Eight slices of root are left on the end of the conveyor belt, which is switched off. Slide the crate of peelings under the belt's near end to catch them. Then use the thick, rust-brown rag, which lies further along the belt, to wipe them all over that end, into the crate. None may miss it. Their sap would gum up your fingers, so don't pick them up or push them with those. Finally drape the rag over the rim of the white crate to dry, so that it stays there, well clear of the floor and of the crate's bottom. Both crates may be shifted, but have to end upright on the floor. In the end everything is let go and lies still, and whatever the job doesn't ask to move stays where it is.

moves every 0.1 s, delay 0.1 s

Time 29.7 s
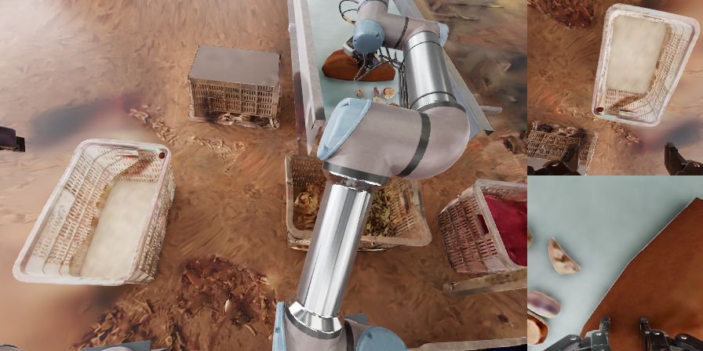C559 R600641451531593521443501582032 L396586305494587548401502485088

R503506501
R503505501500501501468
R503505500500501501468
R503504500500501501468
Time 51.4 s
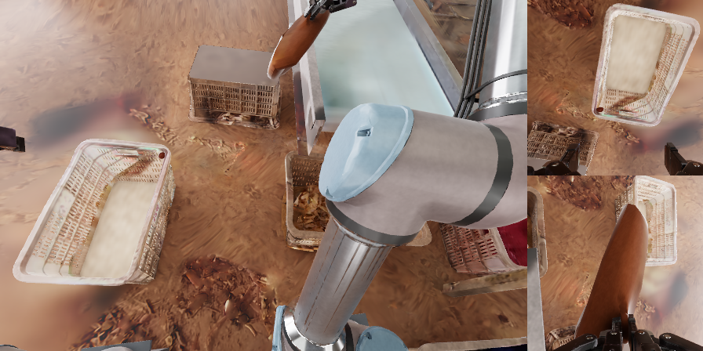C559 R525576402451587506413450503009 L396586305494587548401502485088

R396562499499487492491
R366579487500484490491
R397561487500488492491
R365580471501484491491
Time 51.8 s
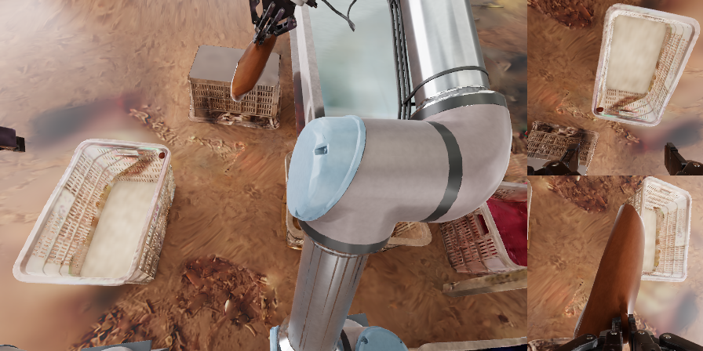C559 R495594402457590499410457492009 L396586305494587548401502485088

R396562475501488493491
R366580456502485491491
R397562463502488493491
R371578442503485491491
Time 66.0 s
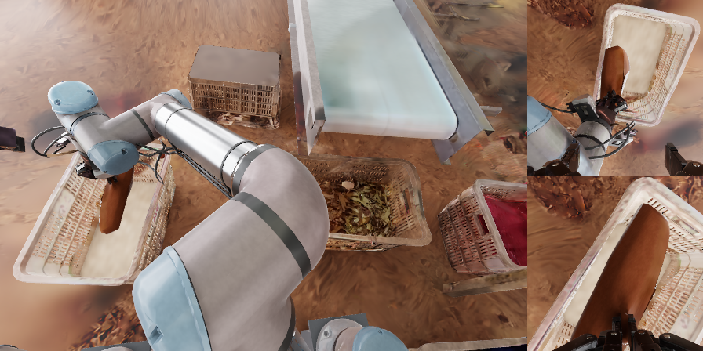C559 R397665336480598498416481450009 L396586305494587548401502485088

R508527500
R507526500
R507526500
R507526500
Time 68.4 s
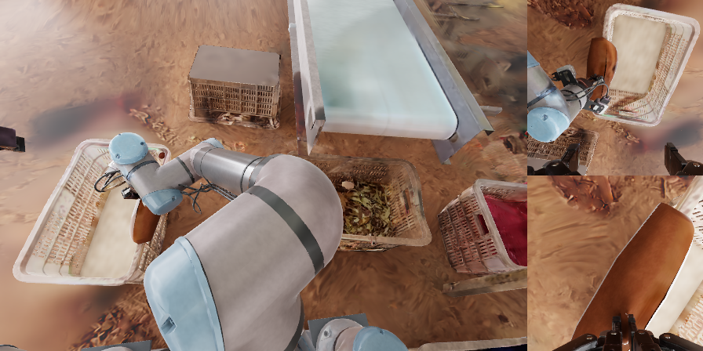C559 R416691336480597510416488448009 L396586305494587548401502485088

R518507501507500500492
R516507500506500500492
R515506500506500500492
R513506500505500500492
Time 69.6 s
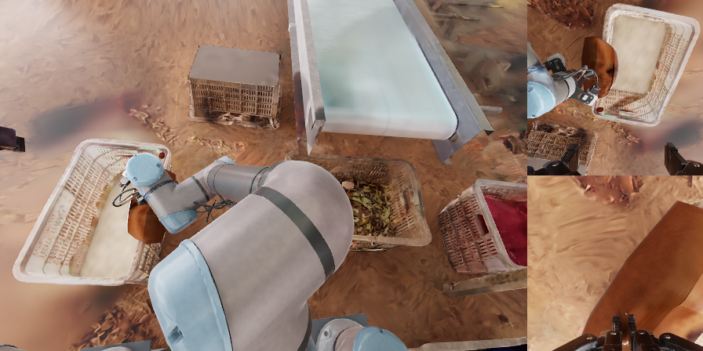C559 R424695336480595523416495446009 L396586305494587548401502485088

R504506499503500500492
R504506499
R504506499
R503506499
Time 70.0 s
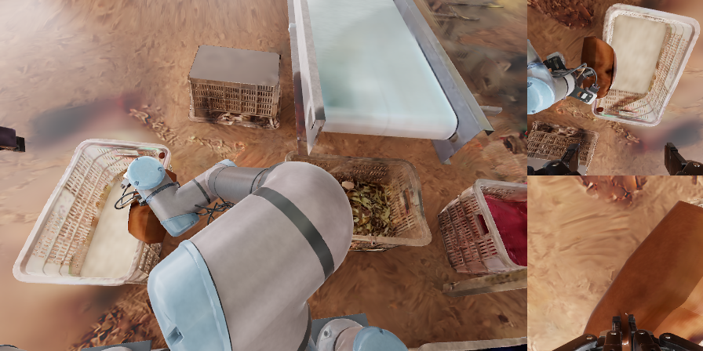C559 R425696336480595525416496446009 L396586305494587548401502485088

R503506499502500500492
R503506499
R504506500
R503505499502500499492
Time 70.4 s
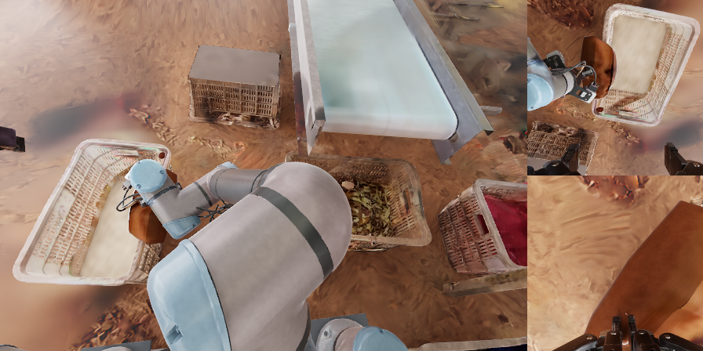C559 R426696336479594526416497446009 L396586305494587548401502485088

R503505499
R503505499
R503506499502500499492
R503505499
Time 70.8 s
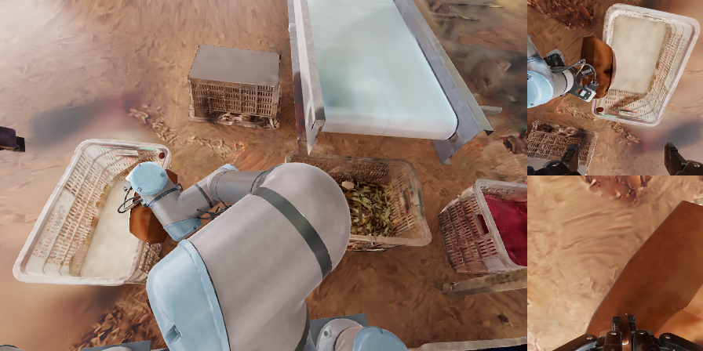C559 R426697336480594528416498446009 L396586305494587548401502485088

R502504499
R502504499
R501503499
R501503499
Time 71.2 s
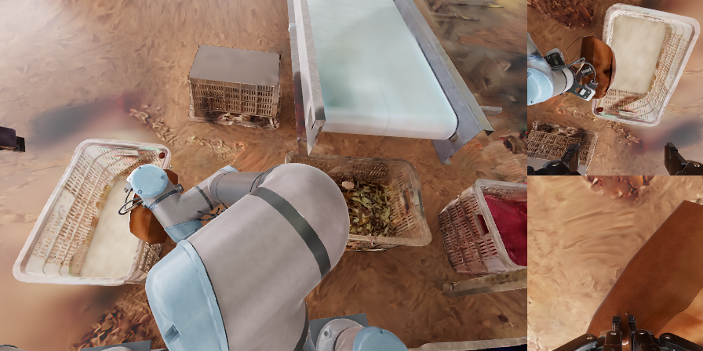C559 R427698336480594529416499446009 L396586305494587548401502485088

R500502499
hold
hold
hold
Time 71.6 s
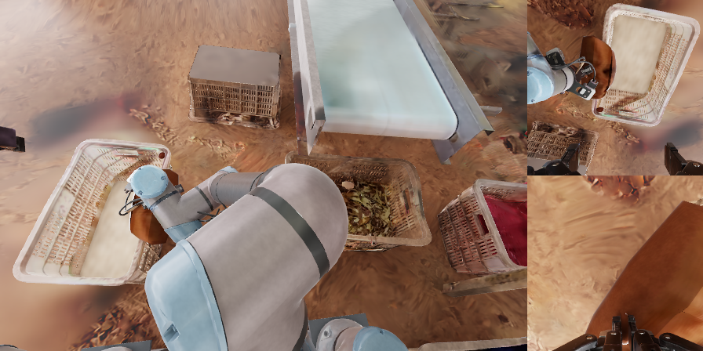C559 R427698336480594529416499446009 L396586305494587548401502485088

hold
hold
hold
hold
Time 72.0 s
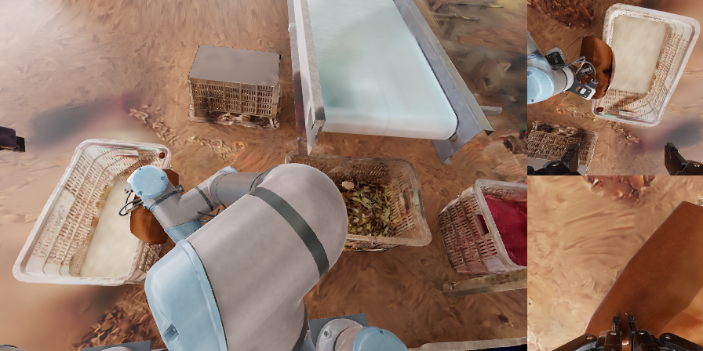C559 R427698336480594529416499446009 L396586305494587548401502485088

hold
hold
hold
hold
hold
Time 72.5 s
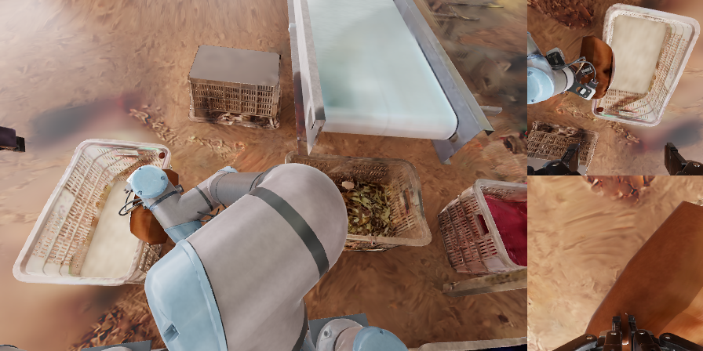C559 R427698336480594529416499446009 L396586305494587548401502485088

hold
hold
R500500500500500501540
R500500500500500501540
R501499500500500500540
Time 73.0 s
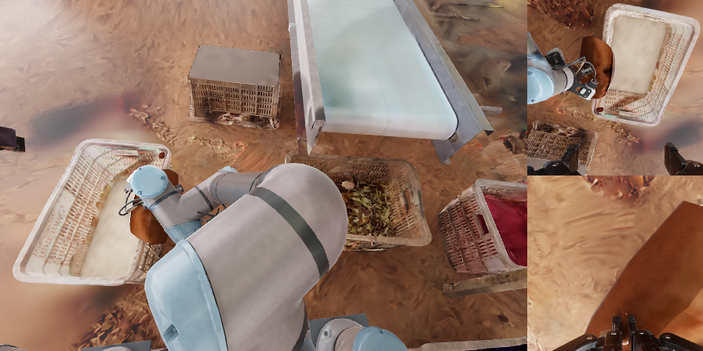C559 R427698336480594529416499446009 L396586305494587548401502485088

R501500500500500500540
R502495499500500500538
R502490498500500500522
R504475495500500500518
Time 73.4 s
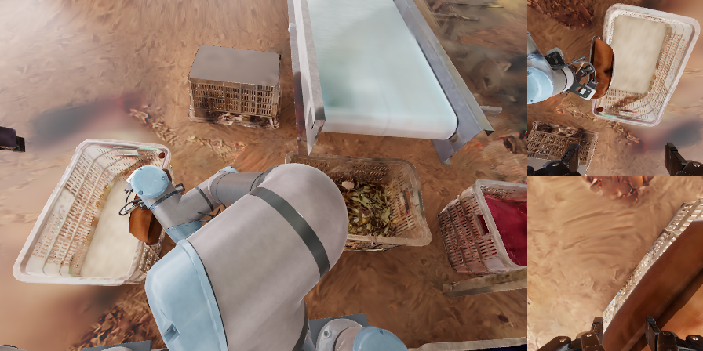C559 R427698336480594529416498446048 L396586305494587548401502485088

R506461491500500500517
R508444487500500500530
R510431484500500500528
R510431483500500500529
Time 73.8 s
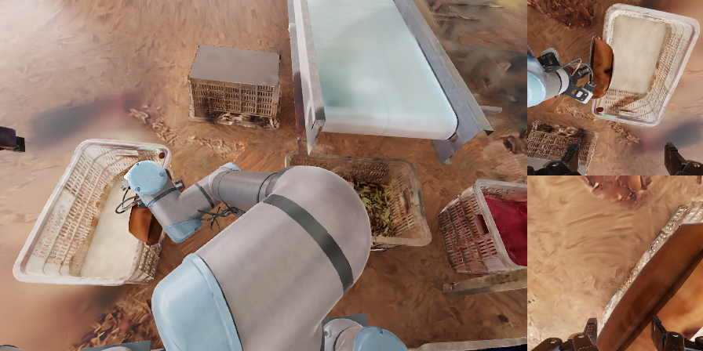C559 R428689335480594529416498446062 L396586305494587548401502485088

R509433483500499500522
R507452487500499500515
R504468491500500500507
R502483494
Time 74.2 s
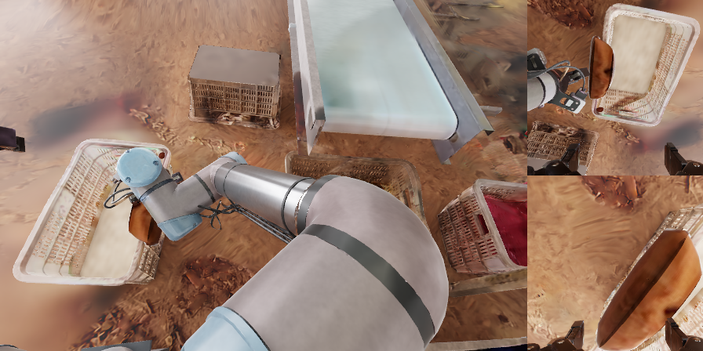C559 R431674331480593529416498446086 L396586305494587548401502485088

R501492496
R500496498
R500498498
hold
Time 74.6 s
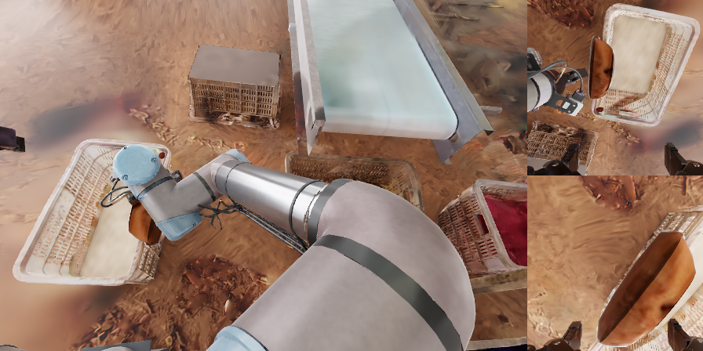C559 R431671330479593529416498446087 L396586305494587548401502485088

hold
hold
hold
hold
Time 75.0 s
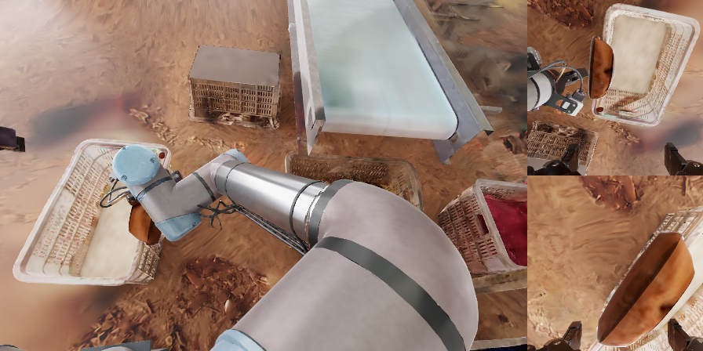C559 R431671330480594529416498446087 L396586305494587548401502485088

hold
hold
hold
hold
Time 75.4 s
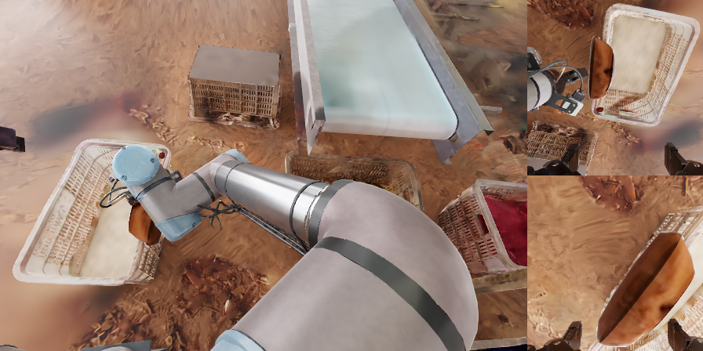C559 R431671330480594529416498446087 L396586305494587548401502485088

hold
hold
hold
hold
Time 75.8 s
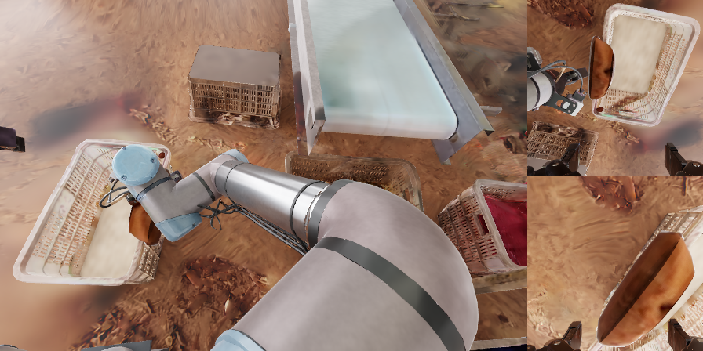C559 R431670330480593529416498446087 L396586305494587548401502485088

done
